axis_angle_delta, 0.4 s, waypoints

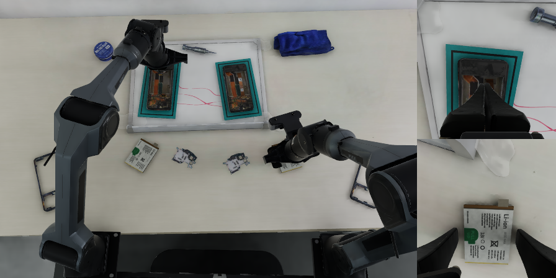R 249 -205 7, 11 4 -99, 30 -95 0, 76. L 503 151 37, 14 2 -99, -2 -100 -2, 0. Camera -2 1 847, 33 1 -94, 1 -100 -1

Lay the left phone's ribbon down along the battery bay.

right gripper: 7.6
left position: -0.9 -0.8 -0.5; rotation: -1.00 -0.08 0.00 1.1
